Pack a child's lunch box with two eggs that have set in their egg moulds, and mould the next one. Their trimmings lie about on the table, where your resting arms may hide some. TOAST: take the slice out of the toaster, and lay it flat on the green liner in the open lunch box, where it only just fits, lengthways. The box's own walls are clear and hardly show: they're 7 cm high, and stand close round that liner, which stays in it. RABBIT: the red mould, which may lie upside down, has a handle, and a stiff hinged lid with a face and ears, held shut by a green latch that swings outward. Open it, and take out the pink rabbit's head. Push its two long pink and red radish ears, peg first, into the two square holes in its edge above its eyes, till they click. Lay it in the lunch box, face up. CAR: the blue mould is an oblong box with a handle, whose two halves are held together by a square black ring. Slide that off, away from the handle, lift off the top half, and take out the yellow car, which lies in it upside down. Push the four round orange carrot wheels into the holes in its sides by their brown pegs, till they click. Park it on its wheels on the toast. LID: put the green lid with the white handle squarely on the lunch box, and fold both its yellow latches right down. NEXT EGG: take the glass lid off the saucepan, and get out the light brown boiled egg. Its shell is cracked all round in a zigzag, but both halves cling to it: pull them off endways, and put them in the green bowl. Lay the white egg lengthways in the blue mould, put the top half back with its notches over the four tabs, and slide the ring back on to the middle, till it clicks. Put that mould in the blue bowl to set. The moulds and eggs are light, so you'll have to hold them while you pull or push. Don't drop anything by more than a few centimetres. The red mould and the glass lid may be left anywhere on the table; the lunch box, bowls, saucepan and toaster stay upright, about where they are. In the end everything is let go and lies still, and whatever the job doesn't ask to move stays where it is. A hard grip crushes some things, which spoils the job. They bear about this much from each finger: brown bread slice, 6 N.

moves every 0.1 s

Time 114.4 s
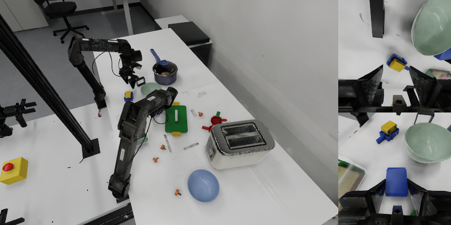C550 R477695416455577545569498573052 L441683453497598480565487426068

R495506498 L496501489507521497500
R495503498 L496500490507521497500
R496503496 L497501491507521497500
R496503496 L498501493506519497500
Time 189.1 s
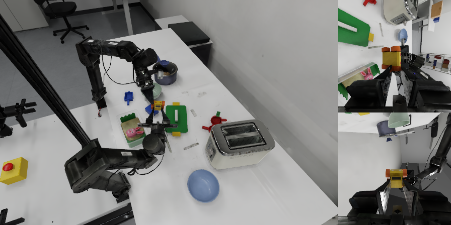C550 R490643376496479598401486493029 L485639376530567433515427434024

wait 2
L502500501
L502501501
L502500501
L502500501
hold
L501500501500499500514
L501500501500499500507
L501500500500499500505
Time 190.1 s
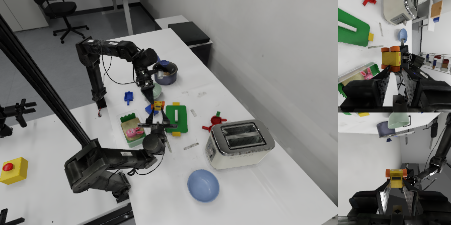C550 R490644376496480598401485493029 L485639375530567432515427434031

hold
hold
hold
hold
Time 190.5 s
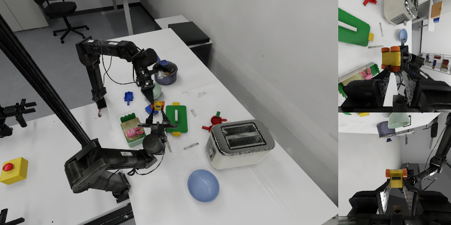C550 R490644376496480598401485493029 L485639376530567432516427434031

hold
L499501499500501500500
L497498503
L496495506
L491486515
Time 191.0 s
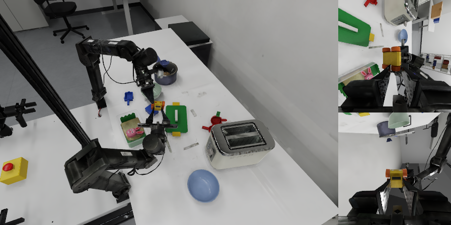C550 R490644376496480598401486493029 L485638377531567433516427434031

L487478521
R499502501492503502490 L488484515
R496504502485506505490 L490494504499503502500
R494510504480508507490 L492501498499503502500
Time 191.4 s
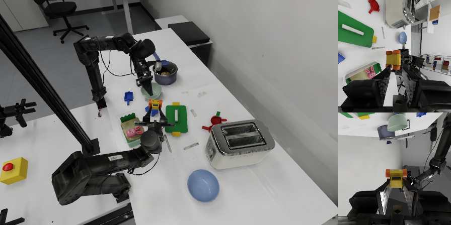C550 R487642376498489599401484497029 L484633383533567434515427433031

R494518506477508509490 L494501497499503502500
R492520506477508509490 L494501497499502502500
R489519504477508508490 L494500497499502502500
R486519504478508508490 L496500498
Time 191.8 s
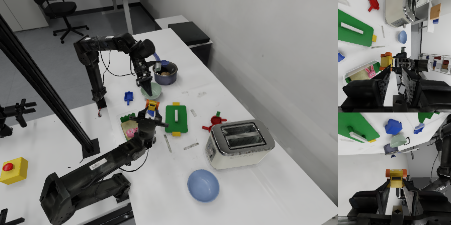C550 R482647379506516599404476510029 L483633382531567433515427433031

R485518504478508507490 L497500499
R484518504478508507490
R483517503478508507490
R482518503479508507490
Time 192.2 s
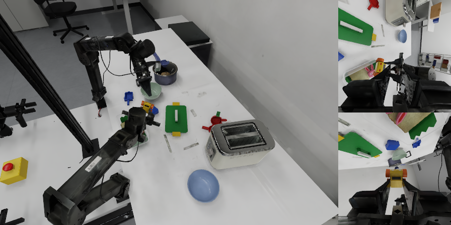C550 R475653381511542590407473524029 L482633382531567433516427434031

R482519503479508507490
R481518503479509508490
R480517503479509508490
R480517503479509507490
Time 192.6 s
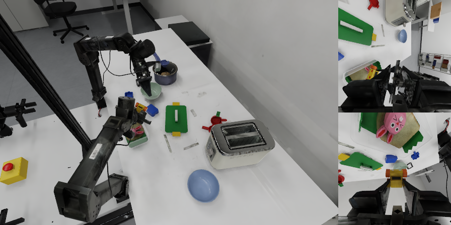C550 R466659384513565575411474537029 L482633382530568433516427434031

R481517502479509507490
R482516501479509507490
R481515500479509507490
R482515499479508507490
